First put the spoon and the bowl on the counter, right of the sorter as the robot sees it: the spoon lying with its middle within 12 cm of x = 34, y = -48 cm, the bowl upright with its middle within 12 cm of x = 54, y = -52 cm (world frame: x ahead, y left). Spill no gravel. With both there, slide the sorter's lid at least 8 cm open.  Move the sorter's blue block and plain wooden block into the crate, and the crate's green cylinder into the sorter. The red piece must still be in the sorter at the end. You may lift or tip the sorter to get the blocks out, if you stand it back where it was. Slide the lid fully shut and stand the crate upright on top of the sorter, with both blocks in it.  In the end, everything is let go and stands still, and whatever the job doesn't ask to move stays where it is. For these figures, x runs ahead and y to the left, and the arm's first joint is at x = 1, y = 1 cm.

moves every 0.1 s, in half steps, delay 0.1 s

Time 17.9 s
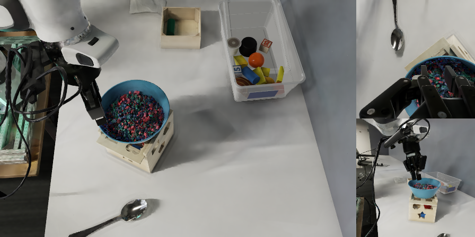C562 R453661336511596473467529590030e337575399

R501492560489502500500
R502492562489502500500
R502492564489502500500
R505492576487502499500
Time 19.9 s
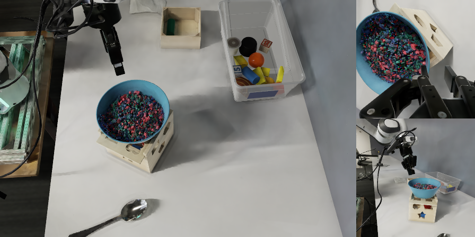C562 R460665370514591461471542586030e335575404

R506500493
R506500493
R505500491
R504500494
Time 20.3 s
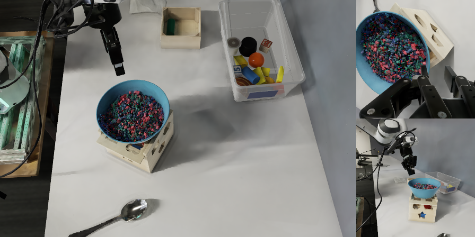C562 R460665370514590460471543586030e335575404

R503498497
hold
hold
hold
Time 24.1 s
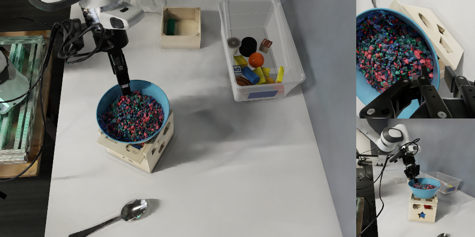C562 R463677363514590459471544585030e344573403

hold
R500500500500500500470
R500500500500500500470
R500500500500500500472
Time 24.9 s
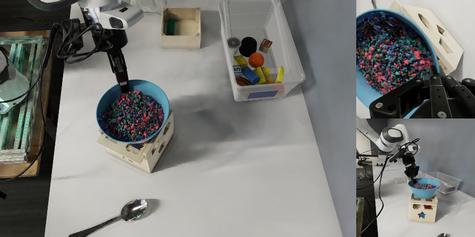C562 R462677363514590459471544585004e343574403

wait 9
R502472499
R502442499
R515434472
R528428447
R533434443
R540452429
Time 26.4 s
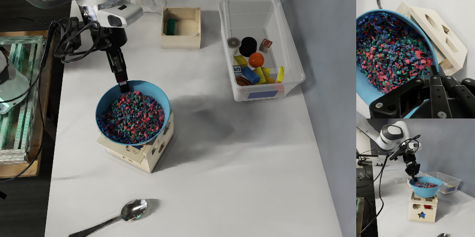C562 R464670359516590458472544585002e343574403

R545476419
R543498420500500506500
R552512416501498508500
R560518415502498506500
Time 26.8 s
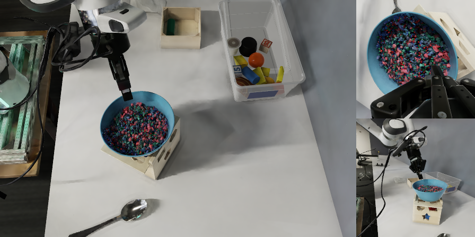C562 R467666349516589458473545585000e345573402

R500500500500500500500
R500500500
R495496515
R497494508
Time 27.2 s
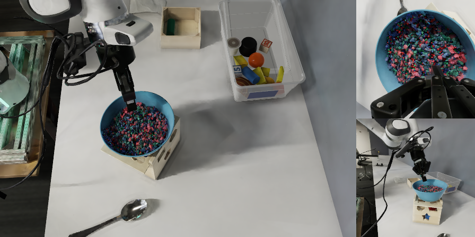C562 R469667344515589458473545585000e349573401

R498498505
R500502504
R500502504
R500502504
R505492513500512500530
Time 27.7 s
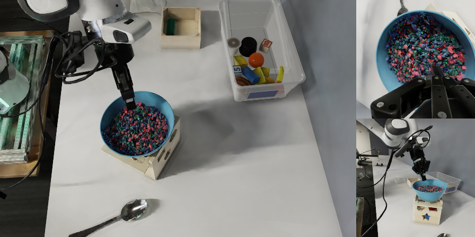C562 R469666345516589458473545585000e348573401

R511482521500522500530
R517474532501536502528
R524466538501546502519
R535474544503552501510
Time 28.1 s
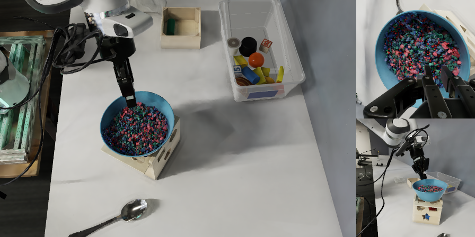C562 R469663349512589455486546588029e349573402

R541488548505554502500
R539500536506542504500
R537510532506536504500
R533514528506532504500
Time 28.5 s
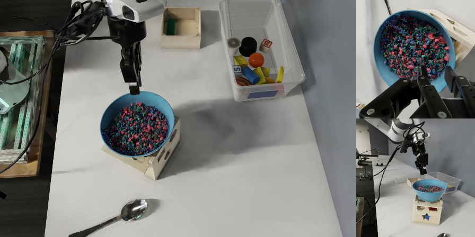C562 R472661354503589454505546589030e355573403

R529514529504530505500
R527512528504528505500
R523508525504522505500
R522508523506520504500
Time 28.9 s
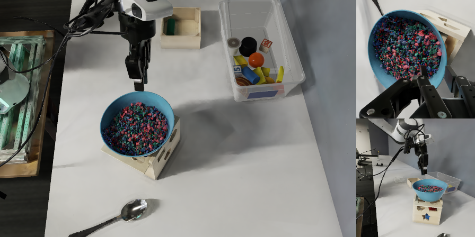C562 R475662357498589454517545588030e360573402

R520510522506518504500
R521510524504520505500
R521512524504518505500
R517510521504514505500
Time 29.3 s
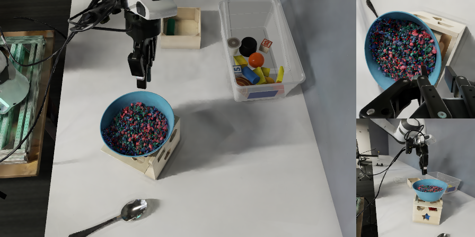C562 R476662359495589455523545586030e363574402

R516510517505510507500
R512508513505506507500
R509506511505506507500
R509506511504504505500
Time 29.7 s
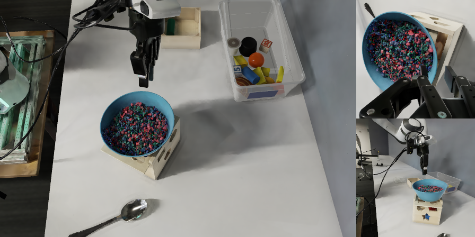C562 R477663360494589455526545586030e366574402

R509506511504504505500
R508506510504504505500
R507506506
R505504502
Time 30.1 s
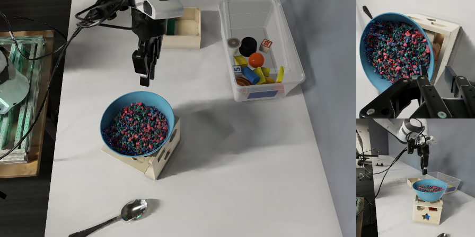C562 R478663361491590457526544586030e367574402

hold
hold
R497498499
R496496500
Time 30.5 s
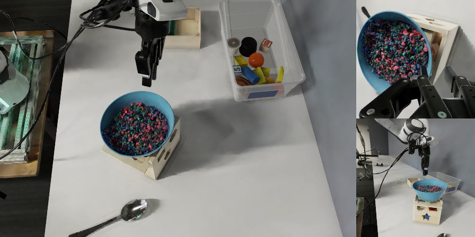C562 R479664361490590457527544586030e369575402

R496498500
R496498500
R496498500
R496498500
R496498500
R496498500
R496498500
R496498500
R496500500
R496502500
R496502500
R498502501
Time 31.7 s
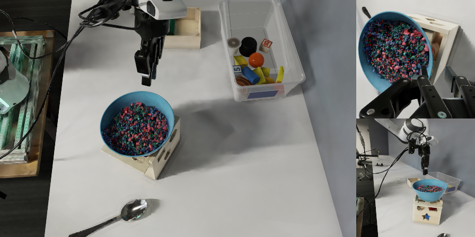C562 R478663361490590457527544586030e369575402

R498502501
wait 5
R501518491
R500536485
R500536485
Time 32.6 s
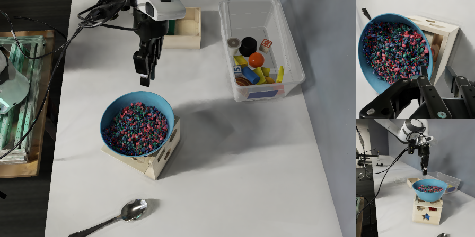C562 R477664361490590457527544586030e368575402

R504540479498498496500
R508538477
R509538475
R509534475
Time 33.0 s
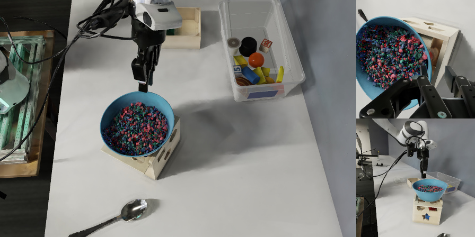C562 R476670360490590459527543586030e368575401

R511530474
R514526475
R514526475
R515526474
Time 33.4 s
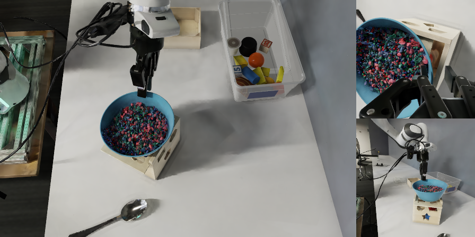C562 R475673359490591459527542587030e368575401

R515526474
R517520478
R516514481
R517510482
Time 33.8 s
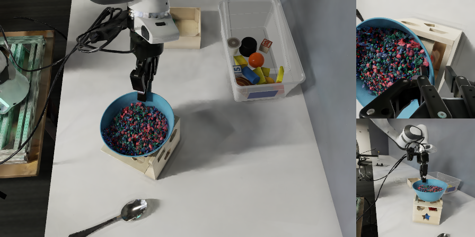C562 R475675357490591459527542586030e369575401

R517508484
R517508482
R517508482
R514508486
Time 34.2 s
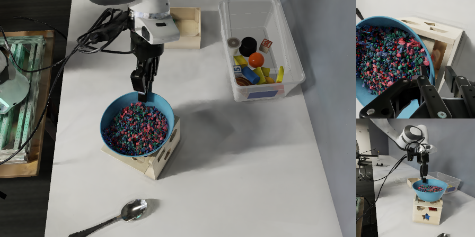C562 R475675357491590458527543586030e369575401

R510506492
R507502495
R506498500
R504496500
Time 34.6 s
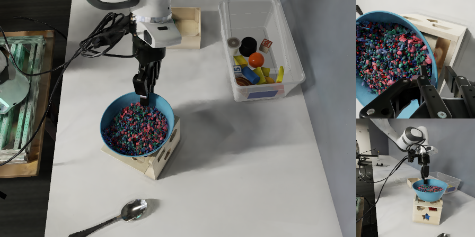C562 R476677355491590457526544586030e371575400

R504494500
R503496501
hold
hold
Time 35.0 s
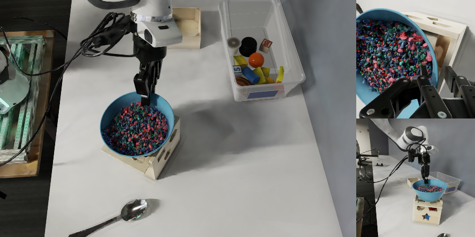C562 R477676355492590457527544586030e371575400

hold
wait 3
R498500501501500502469
R496500502501500502469
R496500502501500502472
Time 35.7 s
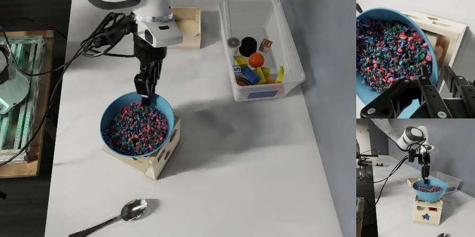C562 R477676355492590457527544586023e371575400

R496498502501500502482
R496498502501500502491
hold
hold
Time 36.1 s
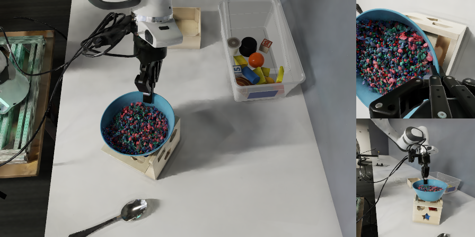C562 R477677355491590457526544586004e371575400

hold
hold
hold
hold
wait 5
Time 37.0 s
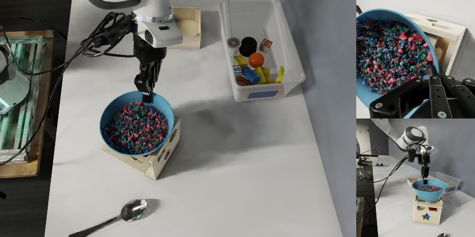C562 R477676356491590457526544586004e371575400

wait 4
R501476497
R501454497
R502438499
R498428501
R496446502
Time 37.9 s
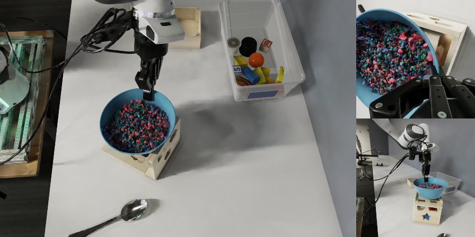C562 R478670355490590457526544586004e371575400

R493466505
R493484505
R493494505
R495498504
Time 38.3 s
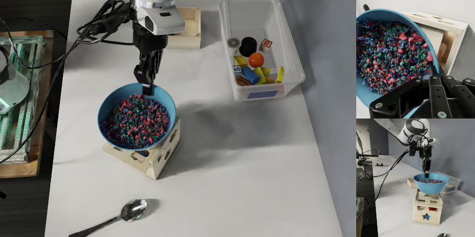C562 R478667355491590457526544586004e369575401

R495496504
R495496504
R495496504
R494498502
R496498502
R496500502
R496502502
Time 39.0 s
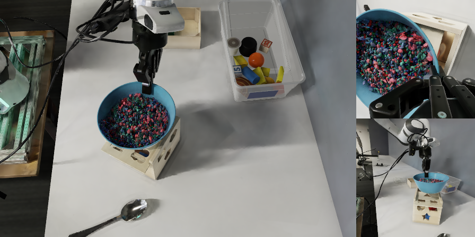C562 R477666355491590457526544586004e368575401

R496502502
hold
hold
hold
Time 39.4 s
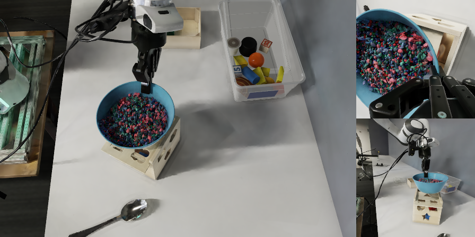C562 R477666356491590457526544586004e368575401

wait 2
R515500472
R528500447
R543502422
R558504405
R564508409
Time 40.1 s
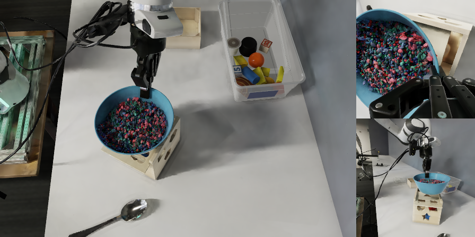C562 R477665351490590458527543586004e369575400

R570514407
R574518407
R571518415
R573520409
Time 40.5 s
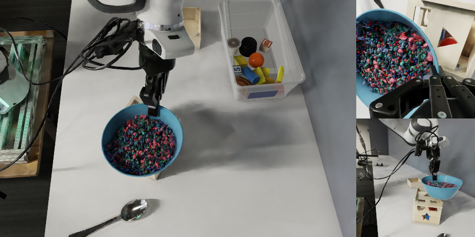C562 R482666339490590458527543586004e376577397

R574522407
R570520413
R571528410
R571536410
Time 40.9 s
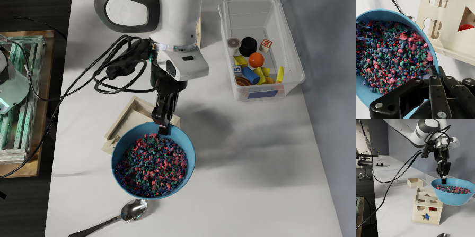C562 R488667328490590457526545586004e384580394

R568538418
R568552418
R568562418
R562562425
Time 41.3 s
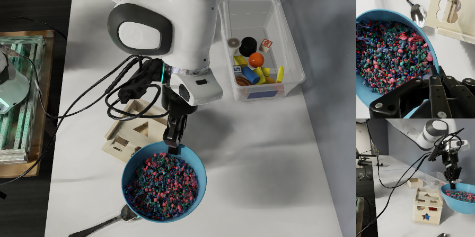C562 R494671316490590457526545586004e393585389

R561572427
R557580429
R553576435
R551582436
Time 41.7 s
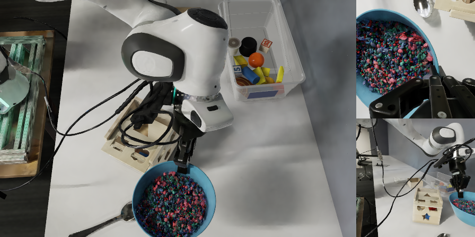C562 R498679309490590457526544586004e399590386

R551586434
R548578439
R546584442
R543586448
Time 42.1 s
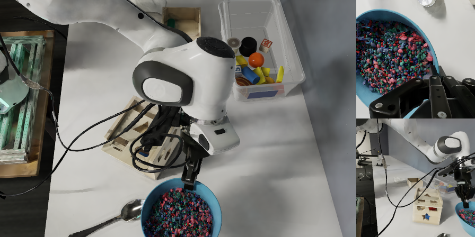C562 R503690302489590457526544586004e406597382

R538576456
R532572463
R528564467
R525558470
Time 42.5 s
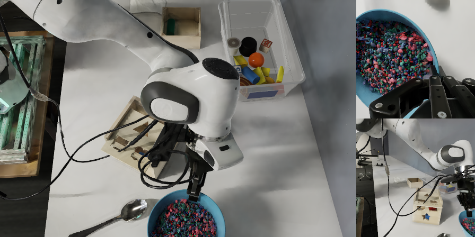C562 R505699299489590457526544586004e410602379

R522552474
R521548476
R518544480
R516542481
